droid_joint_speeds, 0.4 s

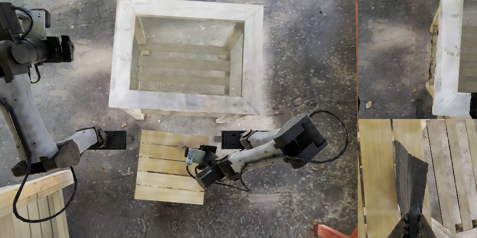R joints 124 78 23 -23 29 40, -45 -94 -1, 30 43 -85, 95 -22 22, 8. L joints 12 77 99 -84 6 10, 276 352 315, 48 1 -88, 1 -100 0, 94. Camera 6 9 941, 9 -3 -100, 0 -100 3

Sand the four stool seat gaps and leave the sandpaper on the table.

[-0.01, -0.23, 0.19, -0.41, 0.00, -0.01, 1.00, 0.00, 0.00, 0.00, 0.00, 0.00, 0.00, 0.00]
